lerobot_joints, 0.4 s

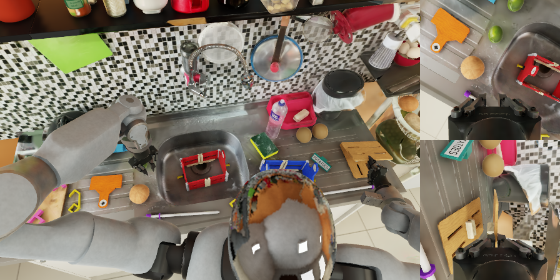R joints -59 -11 -22 112 7 -14 29, 497 -496 182, 95 -3 -31, 31 -1 95, 5. L joints 58 55 -17 -125 143 26 -62, 274 336 303, 0 0 -100, 73 -68 0, 22. Camera -108 80 1127, 54 7 -84, 12 -99 0
{"right_j1.pos": -59.5, "right_j2.pos": -11.0, "right_j3.pos": -21.9, "right_j4.pos": 111.9, "right_j5.pos": 6.5, "right_j6.pos": -14.1, "right_j7.pos": 28.6, "right_grip.pos": 5, "left_j1.pos": 57.9, "left_j2.pos": 55.4, "left_j3.pos": -16.7, "left_j4.pos": -125.0, "left_j5.pos": 143.4, "left_j6.pos": 26.2, "left_j7.pos": -61.6, "left_grip.pos": 21}

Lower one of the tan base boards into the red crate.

{"right_j1.pos": -52.1, "right_j2.pos": -26.3, "right_j3.pos": -17.4, "right_j4.pos": 121.3, "right_j5.pos": 24.0, "right_j6.pos": -6.3, "right_j7.pos": 17.0, "right_grip.pos": 0, "left_j1.pos": 57.2, "left_j2.pos": 52.9, "left_j3.pos": -17.6, "left_j4.pos": -125.1, "left_j5.pos": 143.8, "left_j6.pos": 24.7, "left_j7.pos": -63.7, "left_grip.pos": 22}
